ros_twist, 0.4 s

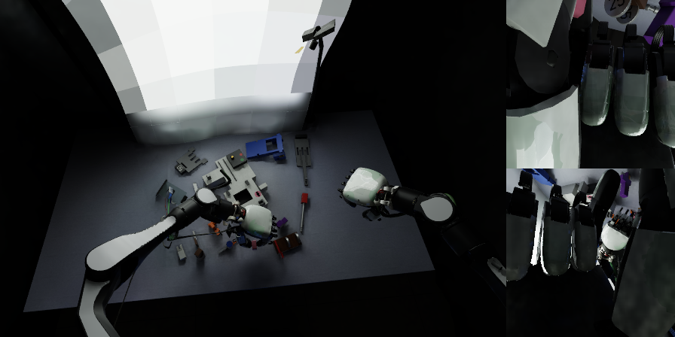R 354 -314 195, -40 39 -83, -81 -57 13, 24, tips 51 99 65, 57 53 70, 21 75 0, 32 74 -16, 44 72 -32. L 318 -14 47, -74 3 -67, -3 -100 -2, 13, tips 37 -90 65, 39 -56 72, 16 -76 5, 30 -74 -7, 46 -73 -20. Camera 135 9 953, 45 -5 -89, -11 -99 0

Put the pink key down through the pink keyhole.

right_twist: {linear: {x: 0.000, y: 0.000, z: 0.000}, angular: {x: 0.00, y: 0.00, z: 0.00}}
right_gripper: {position: 0.029}
right_thumb: {thumb_x: 0.000, thumb_y: 0.000, thumb_z: 0.000}
right_index: {index_x: 0.000, index_y: 0.000, index_z: 0.000}
right_middle: {middle_x: 0.000, middle_y: 0.000, middle_z: 0.000}
right_ring: {ring_x: 0.000, ring_y: 0.000, ring_z: 0.000}
right_little: {little_x: 0.000, little_y: 0.000, little_z: 0.000}
left_twist: {linear: {x: 0.087, y: -0.023, z: 0.158}, angular: {x: 0.01, y: -0.04, z: 0.21}}
left_gripper: {position: 0.000}
left_thumb: {thumb_x: 0.000, thumb_y: 0.000, thumb_z: 0.000}
left_index: {index_x: 0.000, index_y: 0.000, index_z: 0.000}
left_middle: {middle_x: 0.000, middle_y: 0.000, middle_z: 0.000}
left_ring: {ring_x: 0.000, ring_y: 0.000, ring_z: 0.000}
left_little: {little_x: 0.000, little_y: 0.000, little_z: 0.000}
